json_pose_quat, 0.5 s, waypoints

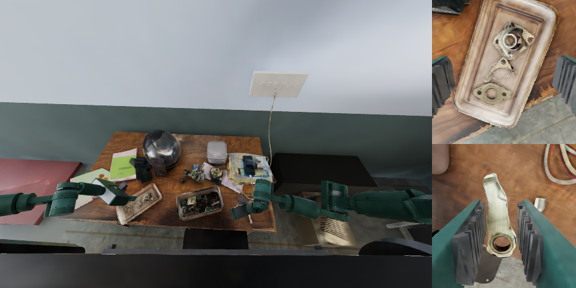R 244 -133 113, 19 7 -98, 34 -94 0, 23. L 303 461 154, 23 -13 -97, -52 -86 -1, 75. Base. Camera 61 -1 904, 61 0 -79, 0 -100 0
{"right": {"position": [0.244, -0.133, 0.113], "rotation": [0.015, -0.980, -0.172, -0.102], "gripper": 0.023}, "left": {"position": [0.303, 0.461, 0.154], "rotation": [0.032, 0.955, -0.267, 0.128], "gripper": 0.075}, "base": [0.000, 0.000, 0.000]}

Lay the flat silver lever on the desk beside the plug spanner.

{"right": {"position": [0.239, -0.145, 0.033], "rotation": [0.012, -0.980, -0.171, -0.102], "gripper": 0.012}, "left": {"gripper": 0.076}, "base": [0.000, 0.000, -0.001]}
